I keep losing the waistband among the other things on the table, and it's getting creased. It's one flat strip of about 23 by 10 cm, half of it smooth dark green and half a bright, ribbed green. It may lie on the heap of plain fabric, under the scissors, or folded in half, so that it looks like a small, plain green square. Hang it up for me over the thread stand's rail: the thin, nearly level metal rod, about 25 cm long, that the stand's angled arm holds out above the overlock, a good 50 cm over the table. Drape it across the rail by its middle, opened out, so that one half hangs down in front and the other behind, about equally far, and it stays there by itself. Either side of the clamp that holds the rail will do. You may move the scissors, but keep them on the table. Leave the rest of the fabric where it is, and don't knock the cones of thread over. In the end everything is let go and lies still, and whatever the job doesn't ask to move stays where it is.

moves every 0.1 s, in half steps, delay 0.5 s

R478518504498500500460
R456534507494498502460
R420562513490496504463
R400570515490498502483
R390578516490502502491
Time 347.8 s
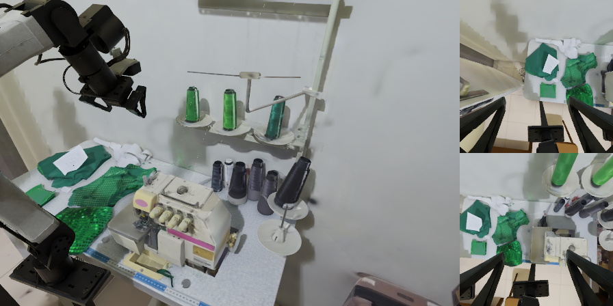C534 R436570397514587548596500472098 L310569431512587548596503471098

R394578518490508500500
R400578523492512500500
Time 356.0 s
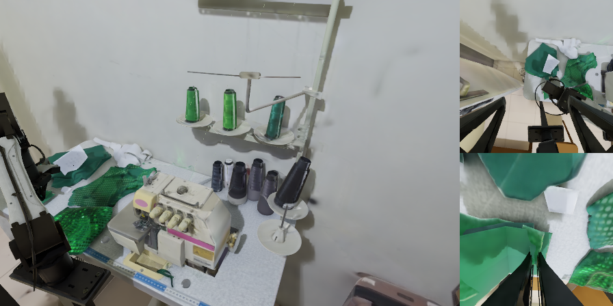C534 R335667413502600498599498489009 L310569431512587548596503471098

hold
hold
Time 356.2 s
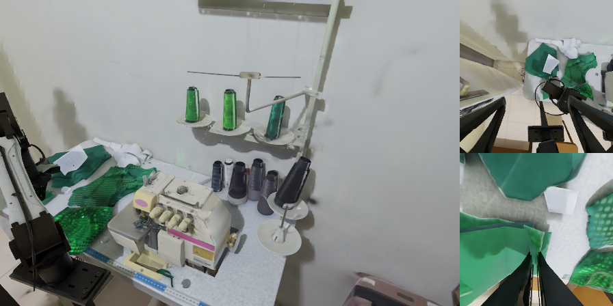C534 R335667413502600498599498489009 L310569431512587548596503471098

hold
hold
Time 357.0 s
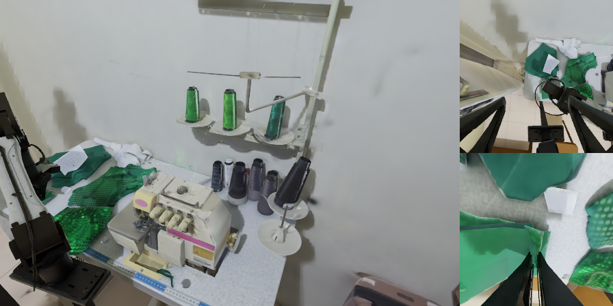C534 R335667413502600498599498489009 L310569431512587548596503471098

R502476498
R502482498
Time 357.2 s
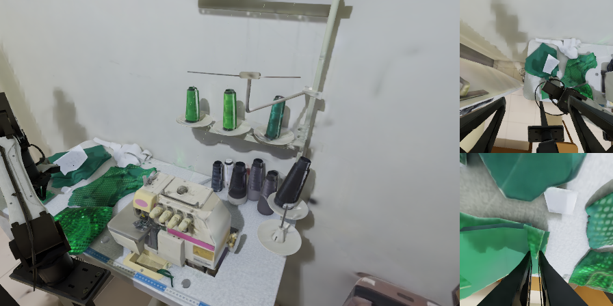C534 R335667413502600498599498489023 L310569431512587548596503471098

R502490498
R502494498
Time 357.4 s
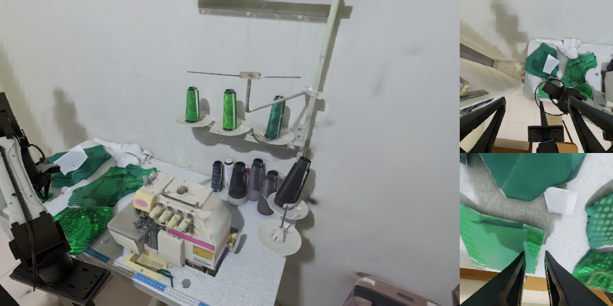C534 R335667413501600498599498489032 L310569431512587548596503471098

R502496498
R500496498
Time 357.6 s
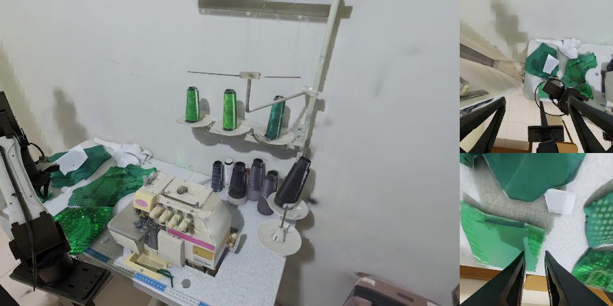C534 R335666413501600499599499489032 L310569431512587548596503471098

R500496500
R500496500
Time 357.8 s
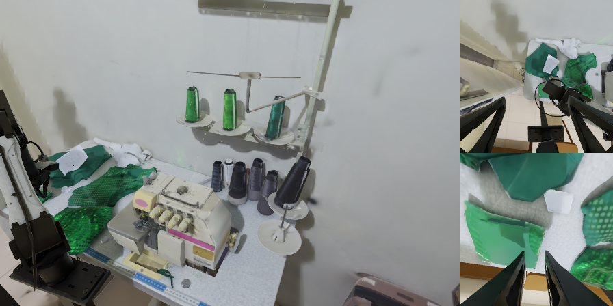C534 R335664413501600499599499489032 L310569431512587548596503471098

R498496502
R498498502
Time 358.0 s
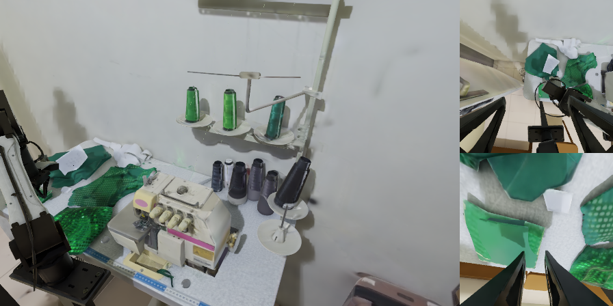C534 R335664413501600499599499489032 L310569431512587548596503471098

hold
hold
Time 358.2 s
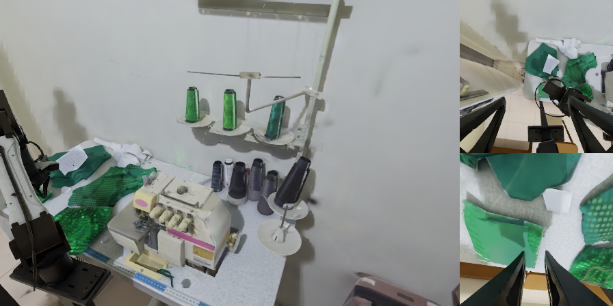C534 R335664413501600499599499489032 L310569431512587548596503471098

hold
R494502504
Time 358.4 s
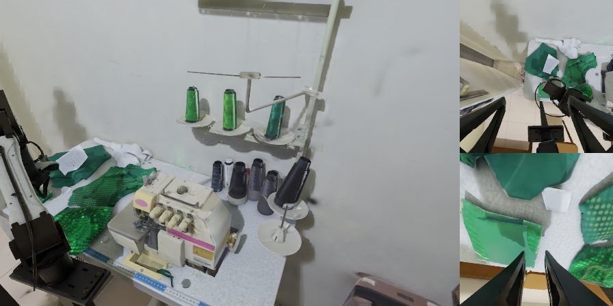C534 R335664413502600498599498489032 L310569431512587548596503471098

R488506506500496502500
R482512508
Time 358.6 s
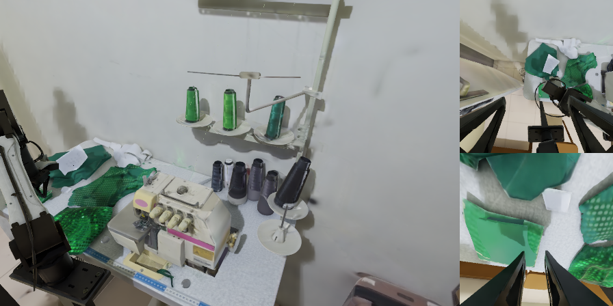C534 R335663413502600498599498489032 L310569431512587548596503471098

R482526506
R488536498496494498500
R496548490492496496500
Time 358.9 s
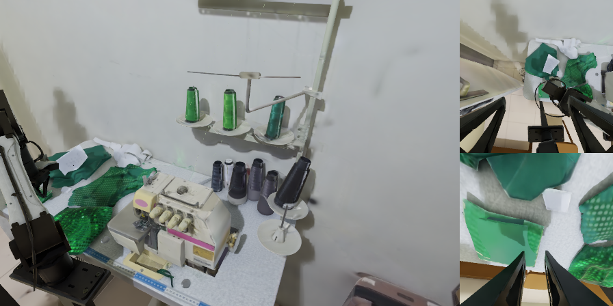C534 R335663413502600498599498489032 L310569431512587548596503471098

R506552484490496494500
R506548486492496494500
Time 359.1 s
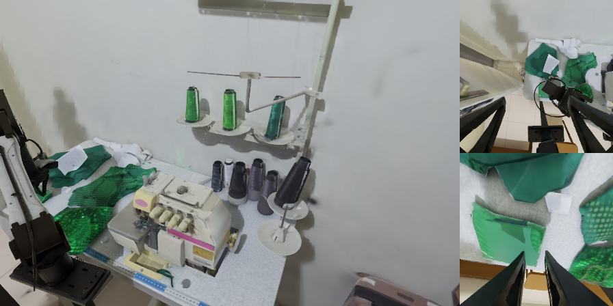C534 R334662415500600500599500489032 L310569431512587548596503471098

R504540488494498496500
R502536490494498498500
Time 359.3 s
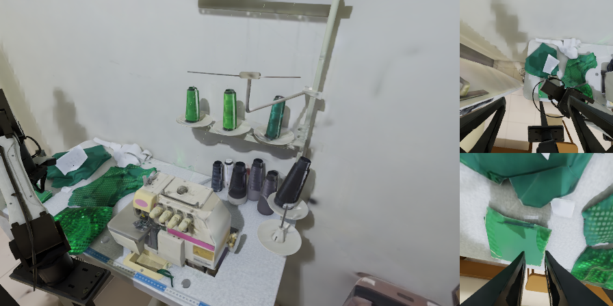C534 R332661416499600502599501490032 L310569431512587548596503471098

R502534490494498498500
R502536490494498498500
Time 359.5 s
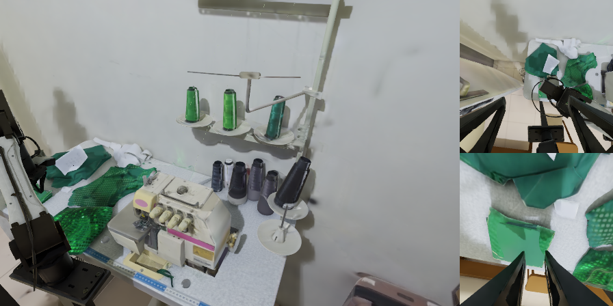C534 R331662416499600502600501490032 L310569431512587548596503471098

R502536490494498498500
R502532490
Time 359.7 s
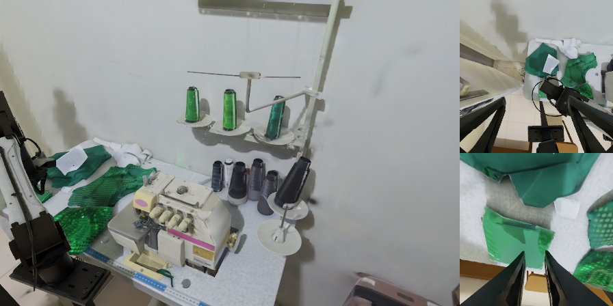C534 R331663416499600501600501490032 L310569431512587548596503471098

R500520494
R498508496
R498502496
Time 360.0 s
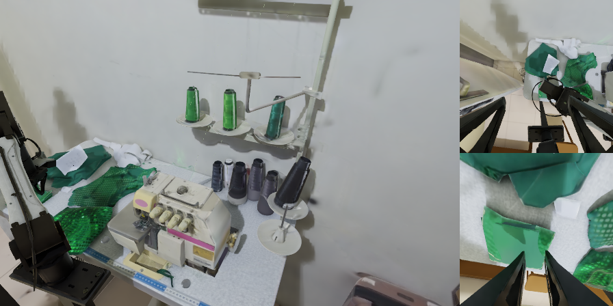C534 R331663416499600501600501491032 L310569431512587548596503471098

R500502496
R502502496
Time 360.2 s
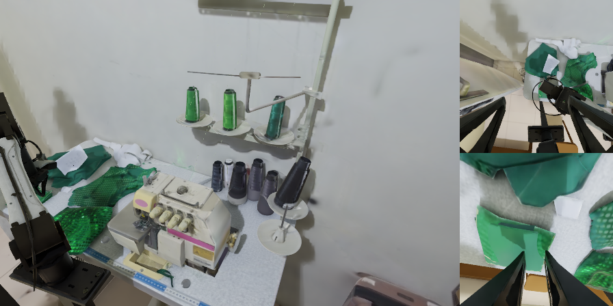C534 R332665415501600499600499491032 L310569431512587548596503471098

R502502496
R504502496
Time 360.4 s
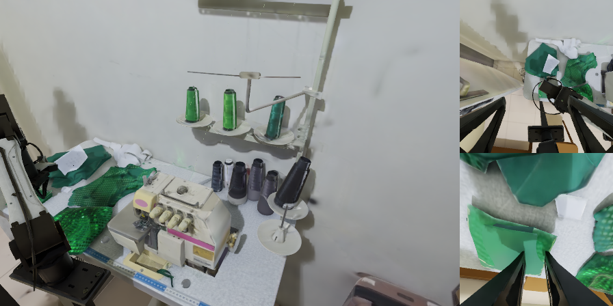C534 R332667415501600499600499491032 L310569431512587548596503471098

R504502496
R504502496
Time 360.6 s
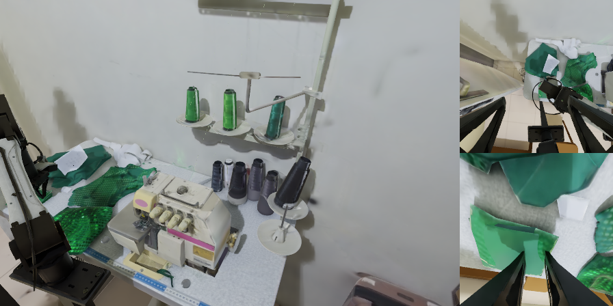C534 R331667415500600499600500491032 L310569431512587548596503471098

hold
hold
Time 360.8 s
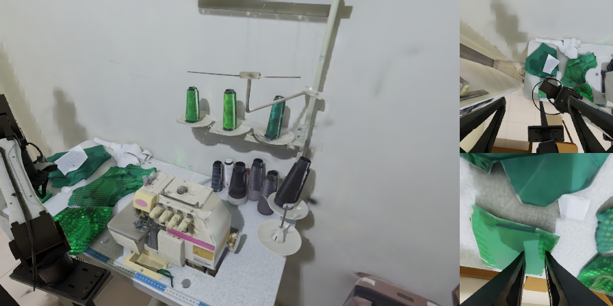C534 R331667415500600499600500491032 L310569431512587548596503471098

hold
R500500500500500498467
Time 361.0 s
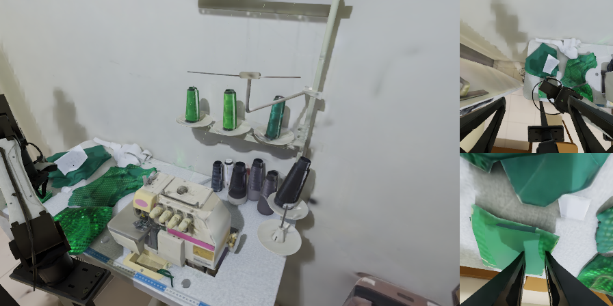C534 R331667415500600499600500491032 L310569431512587548596503471098

R500500500500500498467
R500498500500500498488
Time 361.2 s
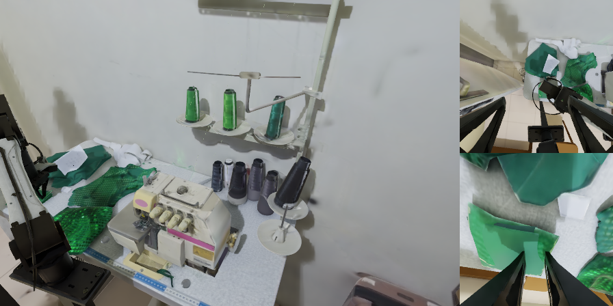C534 R331667415500600498600500491032 L310569431512587548596503471098

R502498500500500498492
R502500502500500498492
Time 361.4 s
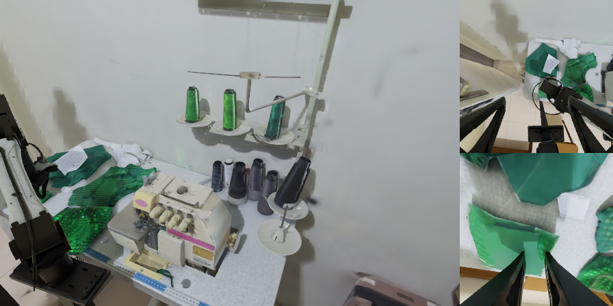C534 R331667415500600498600500491032 L310569431512587548596503471098

R502500502500500498492
hold
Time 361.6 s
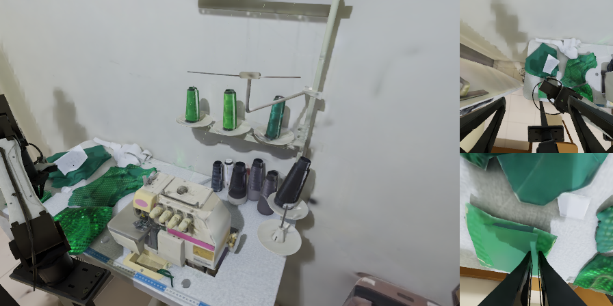C534 R331667415500600498600500492010 L310569431512587548596503471098

hold
hold
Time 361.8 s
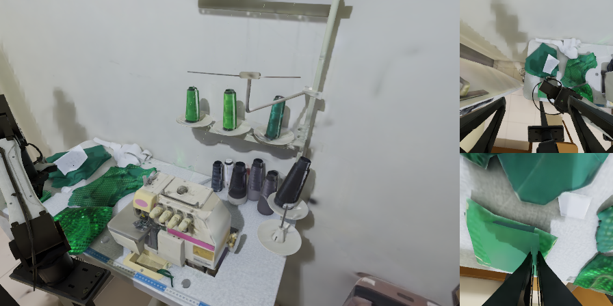C534 R331667415500600498600500492008 L310569431512587548596503471098

hold
hold
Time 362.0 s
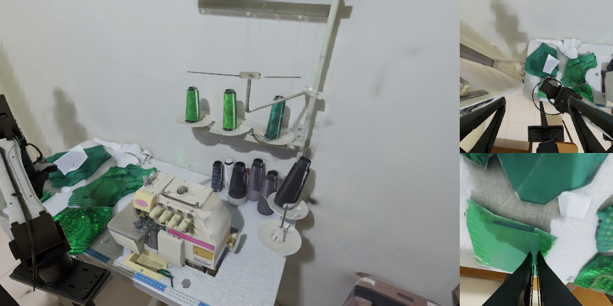C534 R331667414500600498600500492008 L310569431512587548596503471098

hold
hold
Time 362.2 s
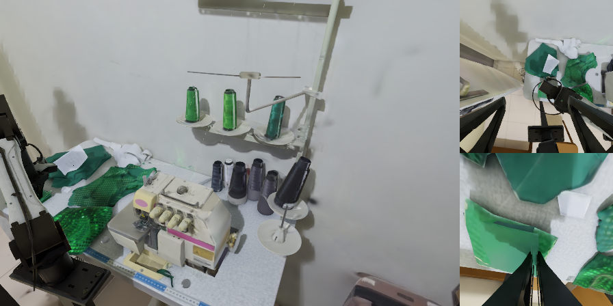C534 R332667414501600498600499492008 L310569431512587548596503471098

hold
hold
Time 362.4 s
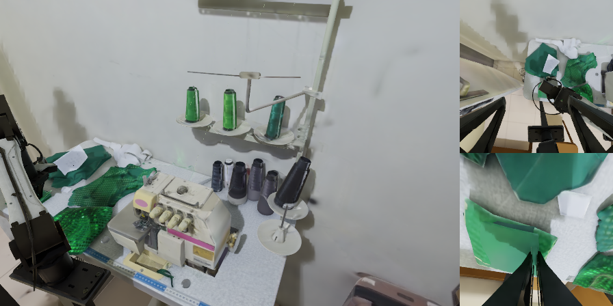C534 R332667414501600498600499492008 L310569431512587548596503471098

hold
R498484500
R498468500
R500430502502502502492
R502396502502504504492
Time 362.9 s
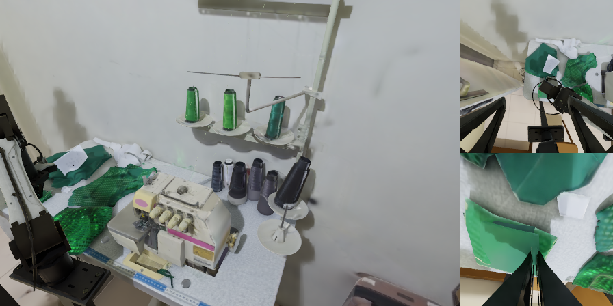C534 R332667415501600498600499492008 L310569431512587548596503471098

R502354504506516516492
R500320510510526526492
R498308510515542540492
R504316506515554548492
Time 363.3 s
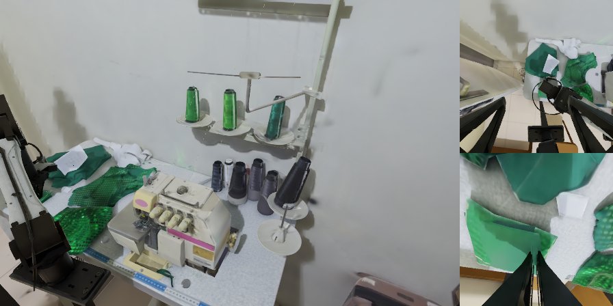C534 R332666415502600497600498492008 L310569431512587548596503471098

R510342498517562550492
R506360500519566552492
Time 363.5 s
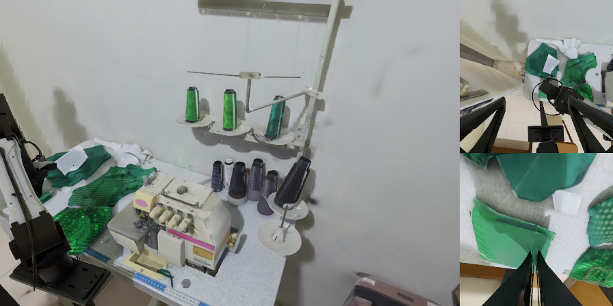C534 R332662414503600496600497491008 L310569431512587548596503471098

R508368504525566554492
R510366512531568554492
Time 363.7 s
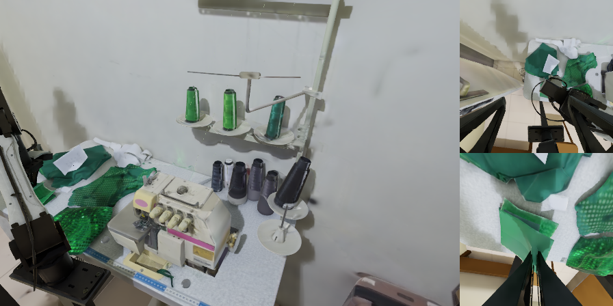C534 R331649415496600501599504486008 L310569431512587548596503471098

R526356514537568553492
R542346519541570549492
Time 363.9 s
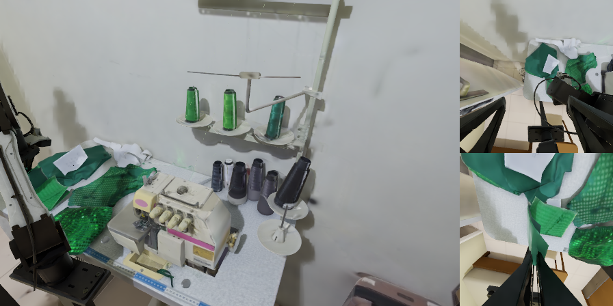C534 R332638416489599506597512478008 L310569431512587548596503471098

R570344519545572543492
R592346519545572539492
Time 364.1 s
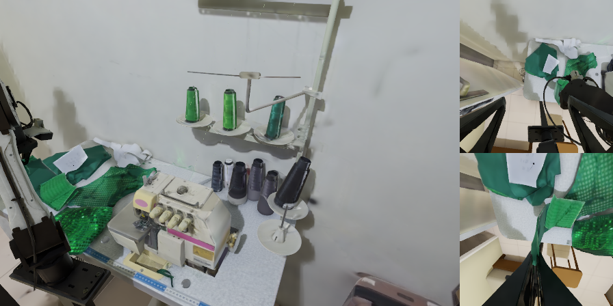C534 R334626415479597514589525461008 L310569431512587548596503471098

R614360514546570533492
R628372510544568529492
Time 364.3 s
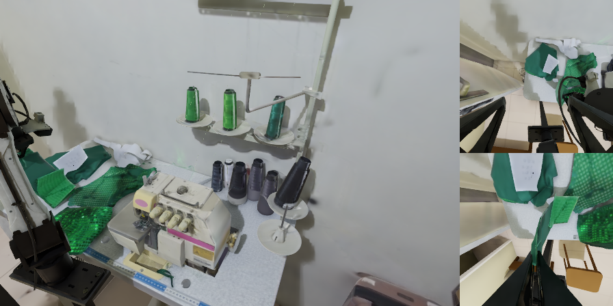C534 R336617414472593524579536450008 L310569431512587548596503471098

R640386504544564523492
R646392502544562519492
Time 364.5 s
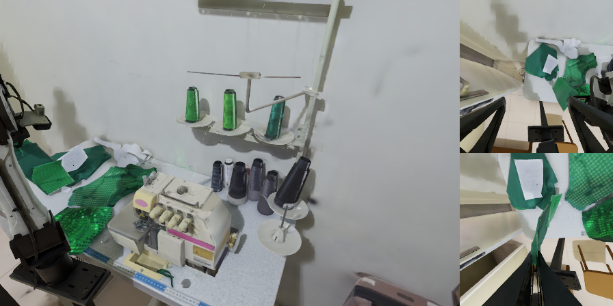C534 R339607414468587537566548442008 L310569431512587548596503471098

R648396500544560515492
R648396496546560513492
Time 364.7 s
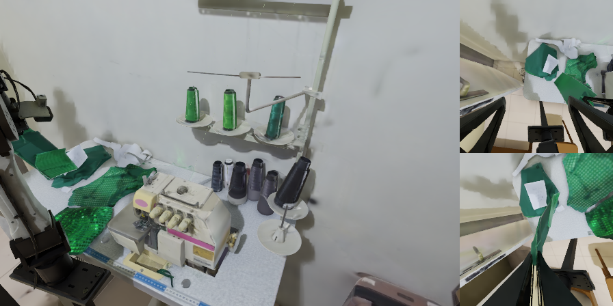C534 R346595415469580551552559438008 L310569431512587548596503471098

R648398494544558509492
R650400490544556505492
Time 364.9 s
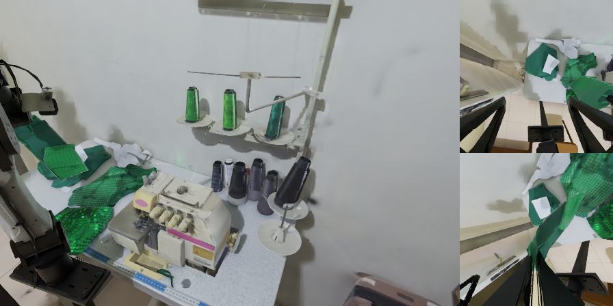C534 R356586415474573563538568437008 L310569431512587548596503471098

R650396490542554503492
R648394488542554499492
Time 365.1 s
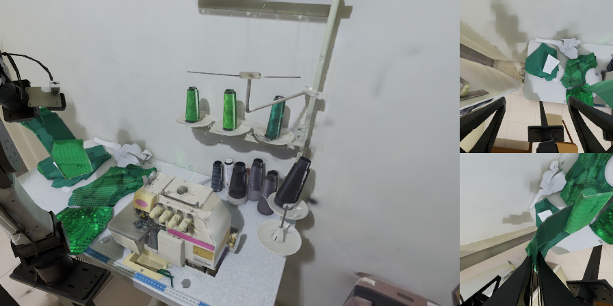C534 R367579414482566573526575439008 L310569431512587548596503471098

R646386486542550495492
R642374484546548493492
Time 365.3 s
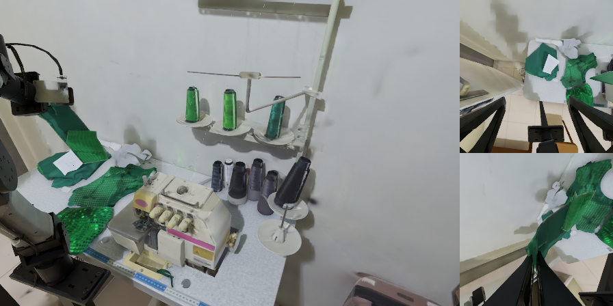C534 R378571414492558581516581443008 L310569431512587548596503471098

R642366482546546491492
R640362480544544487492
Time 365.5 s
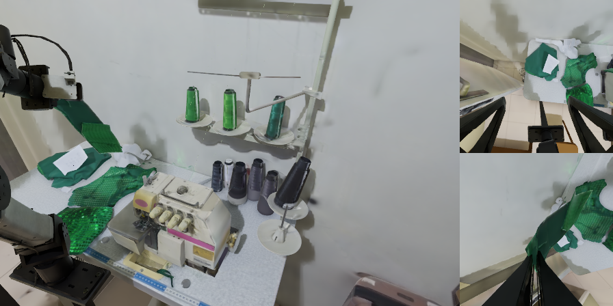C534 R390565413504551586508585449008 L310569431512587548596503471098

R638362480542542485492
R632366482538540483492
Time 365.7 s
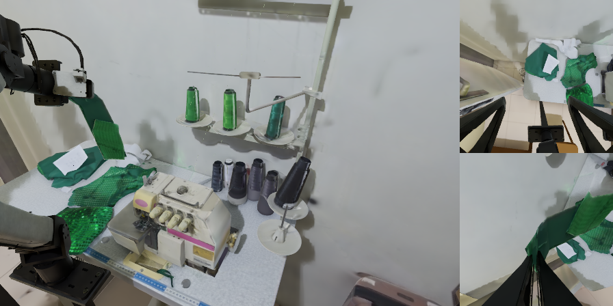C534 R403561413518546587501588453008 L310569431512587548596503471098

R614380486534532482492
R598388487530526482492
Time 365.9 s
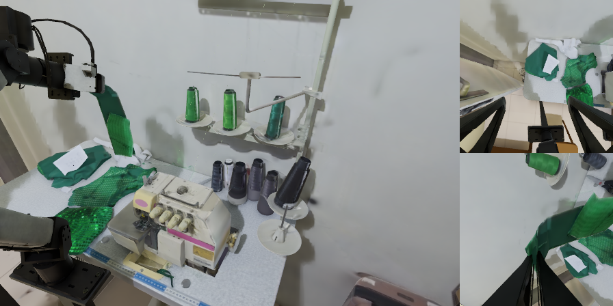C534 R415554412531540586497591459008 L310569431512587548596503471098

R570402489528518484492
R550412491524512484492
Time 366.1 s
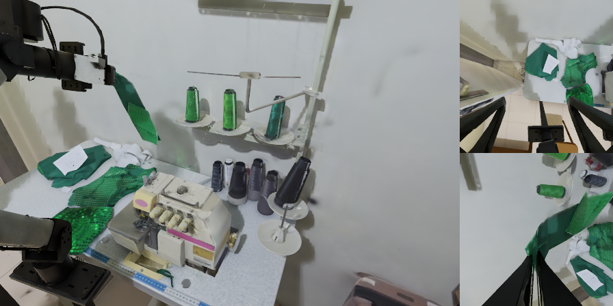C534 R424548411542534584494593465008 L310569431512587548596503471098

R522430492522504486492
R506442492520498488492
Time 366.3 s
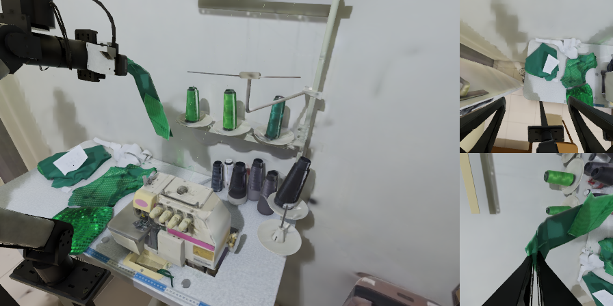C534 R440539409557527578493596472008 L310569431512587548596503471098

R496450492518496490492
R494452492518496490492
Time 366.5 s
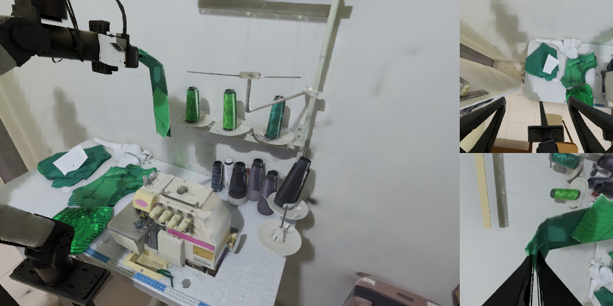C534 R449534409565523572493597476008 L310569431512587548596503471098

R494452492518496490492
R494454492518496490492
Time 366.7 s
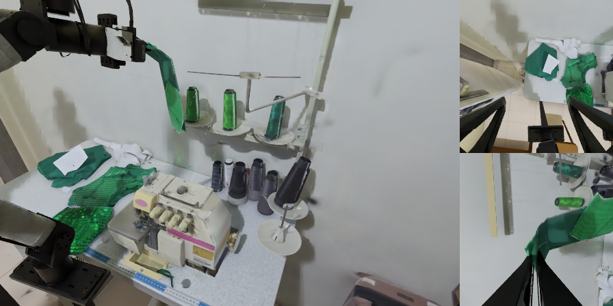C534 R454531408569520570493597478008 L310569431512587548596503471098

R494458492516496492492
R494466492512498494492
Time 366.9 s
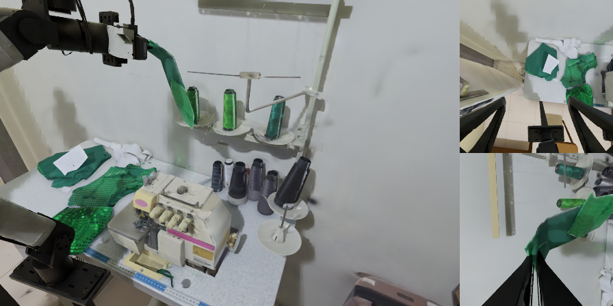C534 R455530409569519570494598479008 L310569431512587548596503471098

R496480496508498496492
R500492500
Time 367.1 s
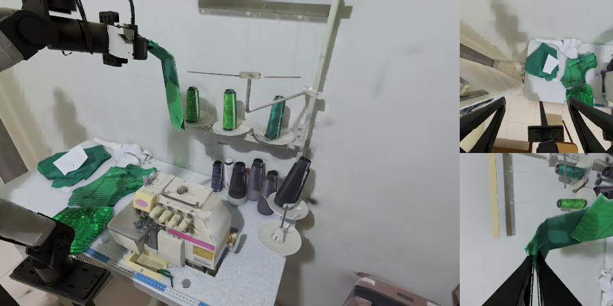C534 R455530409569519570494598479008 L310569431512587548596503471098

hold
hold
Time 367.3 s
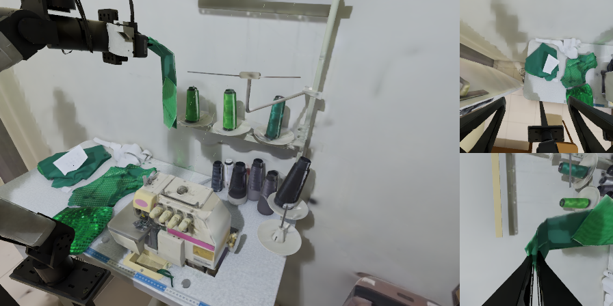C534 R454528408569516571496598482008 L310569431512587548596503471098

R500506500
R500506500
